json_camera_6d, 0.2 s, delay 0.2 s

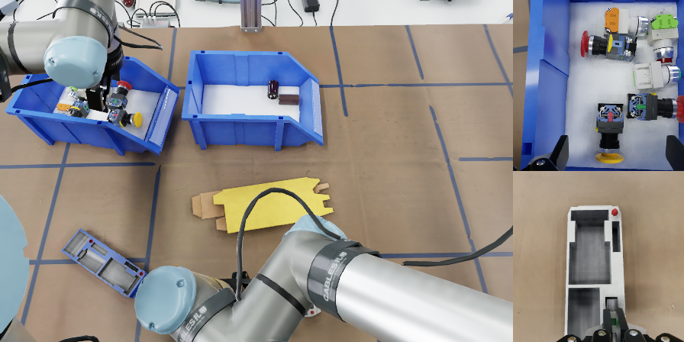R -1 273 672, 34 40 85, 4 90 -44, 8. L -336 -174 789, -26 39 88, 14 -89 43, 87. Camera 771, 0 -44 -90
{"right": {"position": [-0.001, 0.273, 0.672], "rotation": [0.938, -0.189, -0.290, 0.044, 0.896, -0.442], "gripper": 0.008}, "left": {"position": [-0.336, -0.174, 0.789], "rotation": [-0.955, -0.236, -0.180, 0.140, -0.891, 0.431], "gripper": 0.087}}

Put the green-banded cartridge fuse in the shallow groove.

{"right": {"position": [-0.001, 0.275, 0.675], "rotation": [0.938, -0.189, -0.290, 0.044, 0.896, -0.442], "gripper": 0.000}, "left": {"position": [-0.336, -0.174, 0.789], "rotation": [-0.955, -0.236, -0.181, 0.139, -0.892, 0.430], "gripper": 0.088}}
